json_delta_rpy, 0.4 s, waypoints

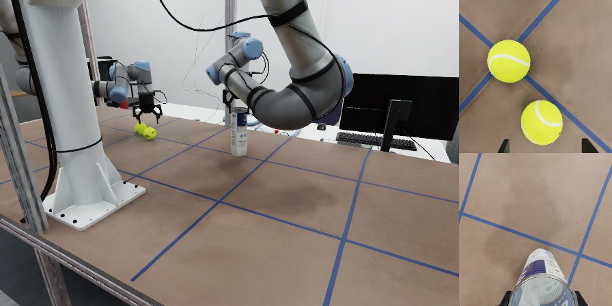R 559 -290 221, 0 -1 -100, 33 -94 1, 76. L 567 258 90, 0 0 -100, 66 -75 0, 88. Camera -507 -817 520, 81 44 -38, 48 -88 1

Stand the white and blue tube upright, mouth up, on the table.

{"right": {"position": {"x": 0.1, "y": 0.0, "z": 0.1}, "grip": 0.42}, "left": {"position": {"x": 0.8, "y": 3.2, "z": -7.7}, "rotation": {"roll": 0.5, "pitch": 0.2, "yaw": -0.1}}}
